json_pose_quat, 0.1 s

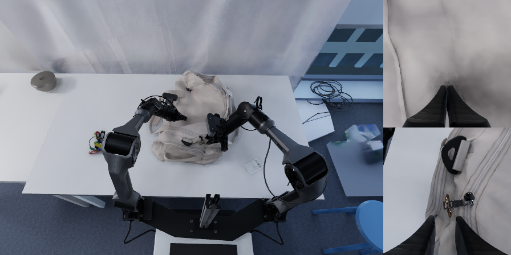R 241 -18 183, -10 57 -82, 99 15 -2, 19. L 405 121 97, 31 -44 -84, -45 -85 28, 0. Camera -148 43 945, 51 1 -86, 1 -100 -1
{"right": {"position": [0.241, -0.018, 0.183], "rotation": [0.236, -0.624, -0.721, -0.190], "gripper": 0.019}, "left": {"position": [0.405, 0.121, 0.097], "rotation": [0.194, 0.939, -0.195, 0.206], "gripper": 0.000}}

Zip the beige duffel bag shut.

{"right": {"rotation": [0.237, -0.623, -0.721, -0.190], "gripper": 0.017}, "left": {"position": [0.400, 0.122, 0.087], "rotation": [0.192, 0.942, -0.194, 0.193]}}
